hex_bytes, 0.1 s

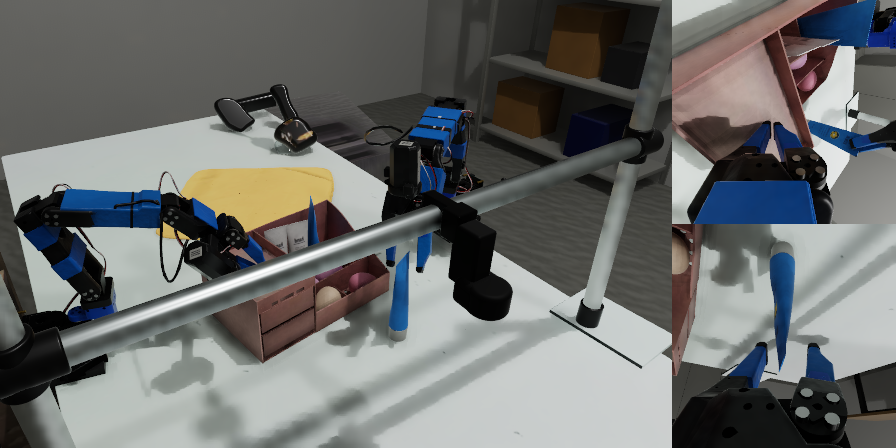R 94 414 610, -23 81 -55, 92 0 -39, 34. L -108 439 645, 68 71 20, 68 -71 19, 6. Camera 554, 0 51 86, 100 0 0

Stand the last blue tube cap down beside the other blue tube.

80A83180A7F08047E9E4B8007FD803800800800F3B
